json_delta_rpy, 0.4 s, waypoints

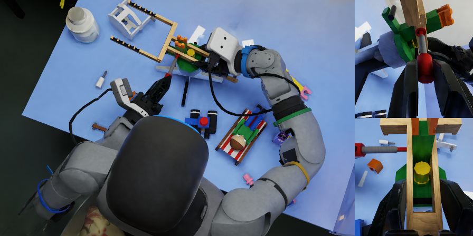R 315 43 155, 1 85 -52, 100 -2 -1, 33. L 234 91 161, 96 -25 -11, -1 -41 91, 15. Camera -14 -32 1008, 20 8 -98, 36 -93 0

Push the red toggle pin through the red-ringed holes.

{"right": {"position": {"x": 0.1, "y": 0.1, "z": 0.4}, "grip": 0.00}, "left": {"position": {"x": 12.3, "y": -0.6, "z": -0.3}, "rotation": {"roll": 0.1, "pitch": 0.2, "yaw": -0.1}, "grip": 0.00}}
